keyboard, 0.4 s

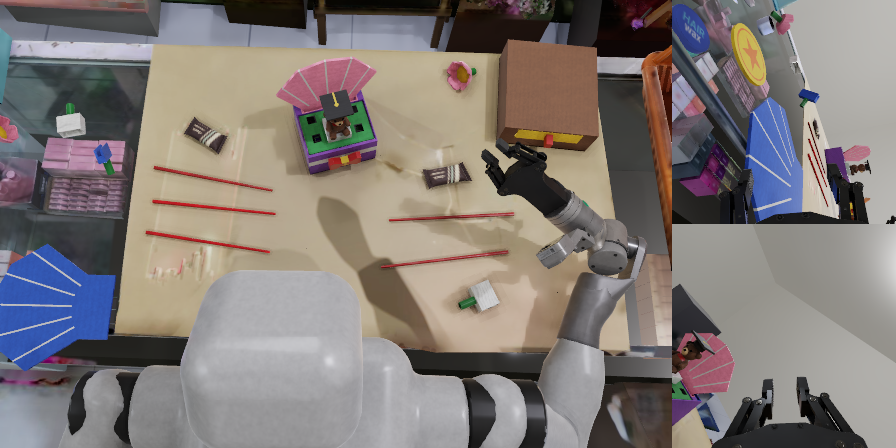R 235 806 373, -77 -42 47, 57 -79 24, 22. L -618 981 85, 21 21 95, 30 -94 14, 70. Camera 1040, -1 95 31, 100 1 0

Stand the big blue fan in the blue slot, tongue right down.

L> d13 f44 s21 i9 q11 l14
